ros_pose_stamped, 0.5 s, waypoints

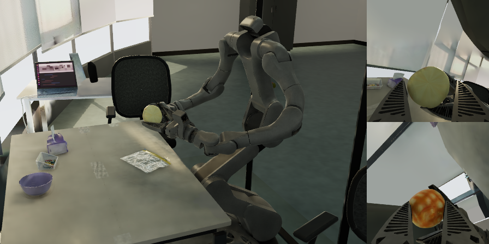R 512 25 239, 57 79 23, -34 48 -81, 82. L 512 37 242, 48 -87 14, -85 -42 33, 119. Camera 976 1682 834, -33 -88 -34, -94 35 0
right_pose: {position: {x: 0.5116, y: 0.0250, z: 0.2394}, orientation: {x: -0.510, y: 0.355, z: -0.012, w: 0.784}}
right_gripper: {position: 0.0816}
left_pose: {position: {x: 0.5118, y: 0.0366, z: 0.2424}, orientation: {x: 0.611, y: -0.234, z: 0.578, w: 0.488}}
left_gripper: {position: 0.1190}

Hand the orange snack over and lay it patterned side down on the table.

right_pose: {position: {x: 0.5116, y: 0.0250, z: 0.2393}, orientation: {x: -0.510, y: 0.355, z: -0.012, w: 0.784}}
right_gripper: {position: 0.0775}
left_pose: {position: {x: 0.5143, y: 0.0312, z: 0.2419}, orientation: {x: 0.611, y: -0.235, z: 0.577, w: 0.489}}
left_gripper: {position: 0.1087}
